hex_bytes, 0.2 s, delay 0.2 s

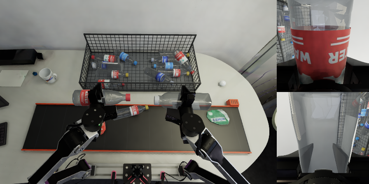R 184 576 292, 3 15 99, -1 99 -15, 47. L -149 572 295, 0 22 97, 0 -97 22, 51. Camera 1048, 1 90 45, 100 -1 0

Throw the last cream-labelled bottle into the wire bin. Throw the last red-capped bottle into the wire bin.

7C38478166677E6805FB77CC7C681595580A7F7E6F
